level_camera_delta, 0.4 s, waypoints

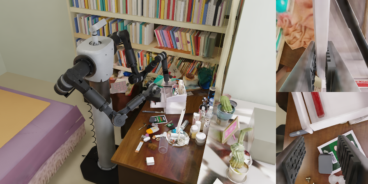R 121 1175 1568, 14 90 42, 96 -1 -29, 36. L 256 1156 1825, 16 99 -1, 0 -1 -100, 9. Camera 1320, 0 56 83, 100 0 0

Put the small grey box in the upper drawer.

R491544441503509500519 L500500500500500500491
